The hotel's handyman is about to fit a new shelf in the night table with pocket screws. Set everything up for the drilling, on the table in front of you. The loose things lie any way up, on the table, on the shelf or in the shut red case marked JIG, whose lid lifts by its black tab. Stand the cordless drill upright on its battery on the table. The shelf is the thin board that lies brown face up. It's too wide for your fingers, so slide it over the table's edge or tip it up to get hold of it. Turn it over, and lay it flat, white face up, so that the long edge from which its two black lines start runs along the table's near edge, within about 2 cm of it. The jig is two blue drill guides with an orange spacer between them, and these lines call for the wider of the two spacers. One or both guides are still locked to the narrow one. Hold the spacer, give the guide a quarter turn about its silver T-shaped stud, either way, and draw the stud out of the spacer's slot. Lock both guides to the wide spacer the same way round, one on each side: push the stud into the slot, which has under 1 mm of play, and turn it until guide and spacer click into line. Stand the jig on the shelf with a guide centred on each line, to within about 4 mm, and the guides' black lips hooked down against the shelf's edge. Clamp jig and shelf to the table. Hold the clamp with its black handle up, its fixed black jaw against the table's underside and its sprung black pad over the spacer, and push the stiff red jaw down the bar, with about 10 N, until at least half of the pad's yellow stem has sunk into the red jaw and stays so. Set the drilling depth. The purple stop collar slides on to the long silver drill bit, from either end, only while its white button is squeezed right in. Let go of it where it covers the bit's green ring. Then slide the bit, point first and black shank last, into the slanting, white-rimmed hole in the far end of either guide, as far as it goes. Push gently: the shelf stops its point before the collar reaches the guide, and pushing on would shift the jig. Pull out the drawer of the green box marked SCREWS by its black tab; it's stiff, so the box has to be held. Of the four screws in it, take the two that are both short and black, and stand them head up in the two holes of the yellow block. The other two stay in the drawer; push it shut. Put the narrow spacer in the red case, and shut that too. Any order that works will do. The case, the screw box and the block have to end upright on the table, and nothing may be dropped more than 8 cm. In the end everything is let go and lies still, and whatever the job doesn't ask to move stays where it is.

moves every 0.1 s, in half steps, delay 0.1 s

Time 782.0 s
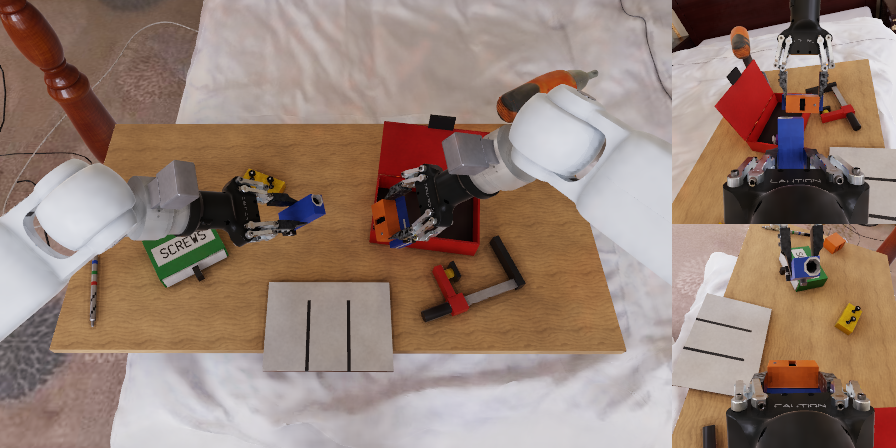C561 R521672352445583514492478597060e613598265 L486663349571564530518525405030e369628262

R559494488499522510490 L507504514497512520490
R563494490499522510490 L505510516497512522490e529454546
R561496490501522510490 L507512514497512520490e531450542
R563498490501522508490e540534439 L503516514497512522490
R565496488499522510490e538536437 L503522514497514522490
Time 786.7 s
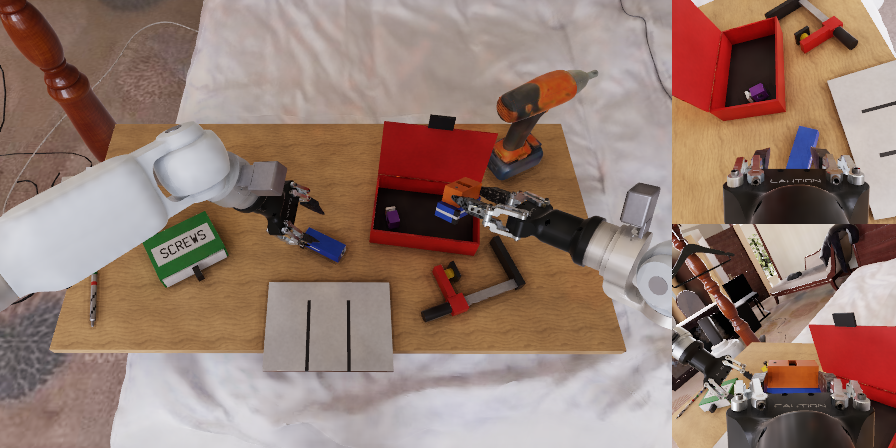C561 R544663360426528561565551556060e633619231 L491697361557581515488527404052e387621284

R439498518490510531490 L496478494504484466500
R437496516490508533490 L492476497504484466500
R437498518490508533490e486534537 L491478493502484468500
R437500518490510533490e486540537 L492472497504484468500
R437496516490510535490 L494470494504486468500
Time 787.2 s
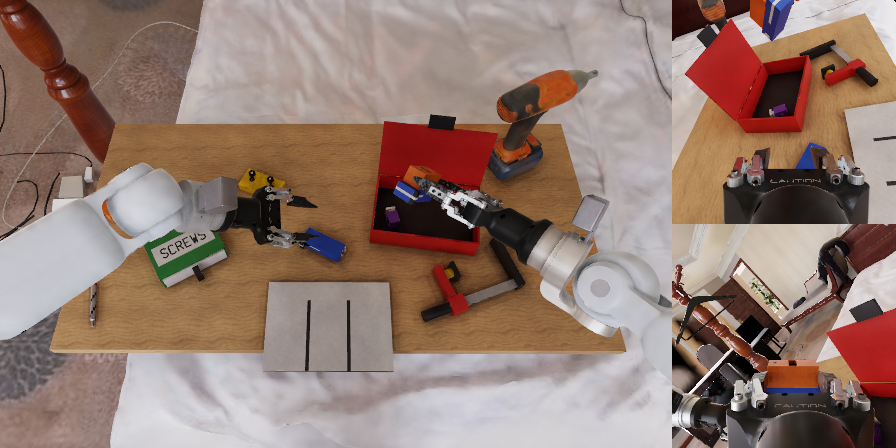C561 R529661366427511567551574544060e630625241 L490690361576559528511531406052e375629271

R437498514490508533490 L490470495504484468500
R437496518490510533490 L490468495504484468500e473532452
R437496518490510533490 L487468493502484468500e475530454
R435496516492508533490 L490462497504484466500
R433496515492510533490e463560543 L488460497504486468500
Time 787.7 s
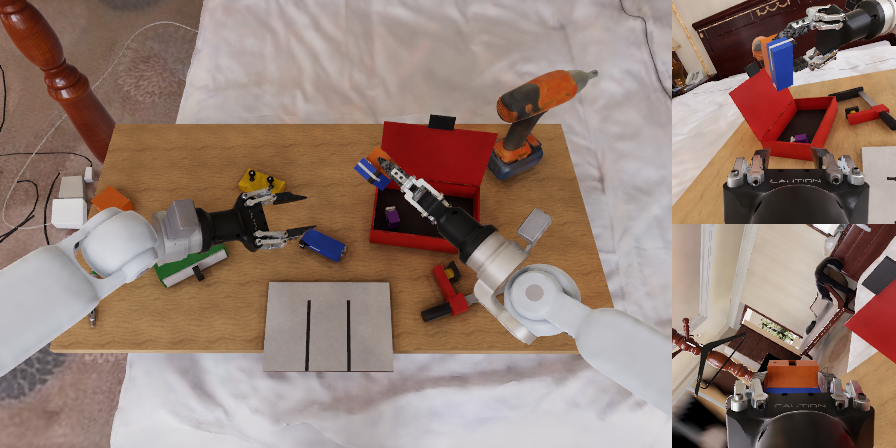C561 R513660371433495574529590533060e623635252 L487680361585532542535528410052e368635260

R433498517490510535490e457570541 L488462495504486468500
R434504500493504522490 L488464497502486474500
R441510488499502508490 L491476493501490482500
R453508485 L496476496503494484500
R455508483 L496484496501496488500
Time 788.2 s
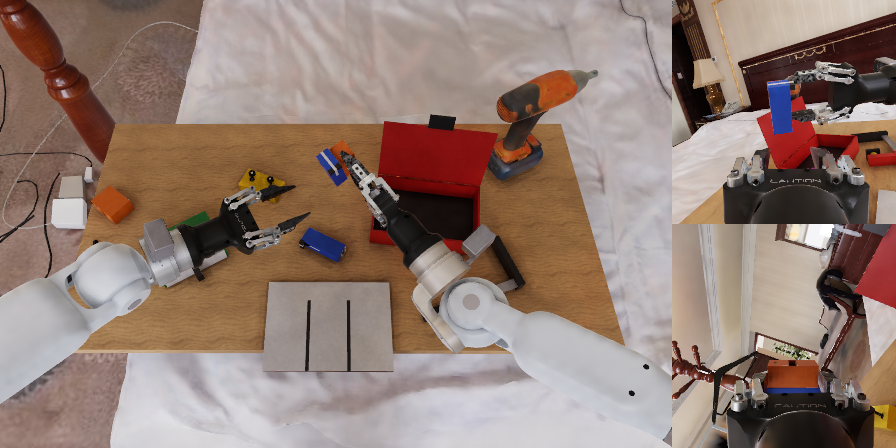C561 R498661372439488579516595527060e616646260 L484672360585511552549521415052e366637254

R465508488500498502490e484524507 L496490498499496490500
R479506491e490520501 L498492498500496494500
R494502496 L498490498500496494500
L496484498501496490500
L494484498501494490500
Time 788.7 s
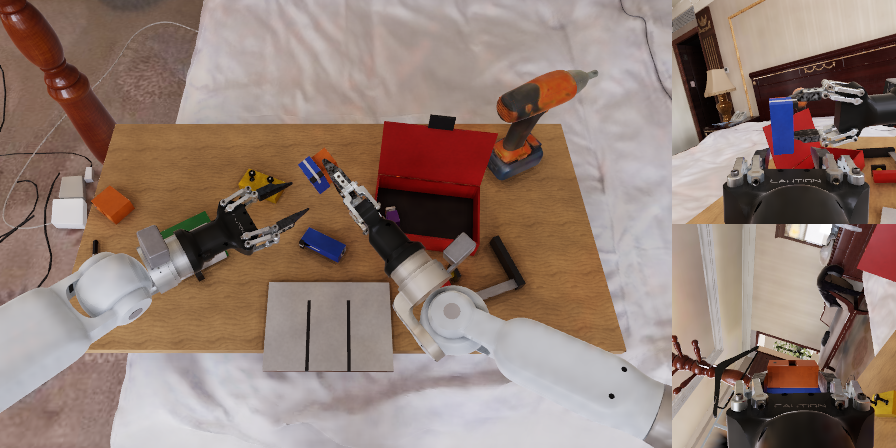C561 R494662370439487578515595527060e613649262 L483668360583505555553517417052e365638253

L494488498501494490500
L496484496501496490500
L496488498499496492500
L496486500501496492500
L498492498e500510494
